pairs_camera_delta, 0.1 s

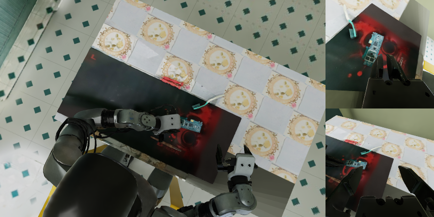R 232 132 681, 4 -74 67, 100 6 1, 82. L 57 80 782, 74 22 63, -1 95 -32, 9. Camera 840, 0 -9 -100

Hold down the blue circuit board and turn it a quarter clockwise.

R: position x=+0 y=+0 z=+0 | L: position x=+9 y=-9 z=+2 rotation rx=-1.3 ry=+2.0 rz=-4.5 grip=-1
